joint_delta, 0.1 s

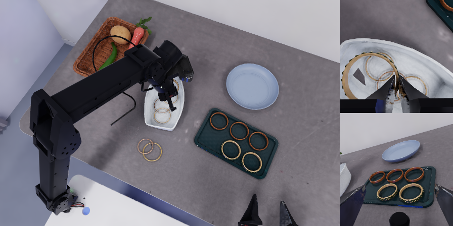R joints 6 0 0 -10 -10 17, 232 -249 138, 95 27 -18, 20 -93 -32, 88. L joints -18 122 105 -57 8 29, 442 125 101, 20 -23 -95, -76 -65 0, 5. Camera 133 -7 784, 33 15 -93, 39 -92 0

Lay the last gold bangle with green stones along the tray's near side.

R500500500500500500501 L484495500500491481495
